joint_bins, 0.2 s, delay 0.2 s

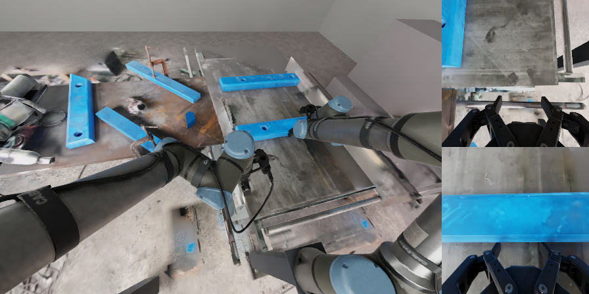R joints -99 -120 -108 -29 94 -12, 606 -595 18, 26 1 -97, 5 -100 0, 88. L joints -132 -114 -102 -44 81 44, 354 -180 95, 1 -26 -97, -100 -5 0, 88. Camera 151 8 705, 52 -18 -84, -19 -98 9

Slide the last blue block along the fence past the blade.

128 127 128 131 129 128 255 128 128 128 128 128 128 254
